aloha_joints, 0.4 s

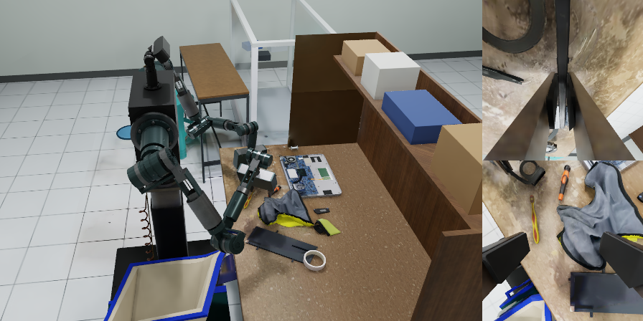R joints -60 73 52 -113 39 98 -4, 403 -110 131, 23 34 -91, 83 -56 -1, 80. L joints -111 -94 147 -94 -18 114 11, 388 150 27, -8 7 -99, -95 -29 6, 8. Camera 112 -1552 1294, 12 82 -56, 99 -14 0
[-1.937, -1.642, 2.566, -1.636, -0.322, 1.984, 0.197, 0.10, -1.054, 1.274, 0.900, -1.973, 0.677, 1.716, -0.064, 1.00]

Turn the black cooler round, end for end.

[-1.938, -1.644, 2.562, -1.642, -0.321, 1.989, 0.187, 0.00, -1.054, 1.274, 0.900, -1.973, 0.677, 1.716, -0.064, 1.00]
